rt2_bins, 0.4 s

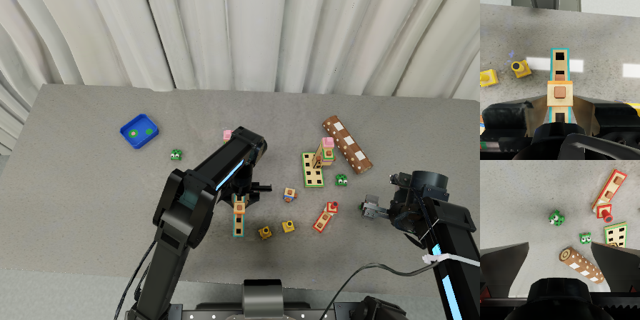R 246 -334 193, 28 -8 -96, 32 95 1, 79. L 300 46 115, -36 7 -93, 3 100 6, 31. Camera 55 30 936, 43 1 -90, -1 -100 -2

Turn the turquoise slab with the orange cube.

0 128 128 128 128 128 128 15 134 127 137 127 111 182 255
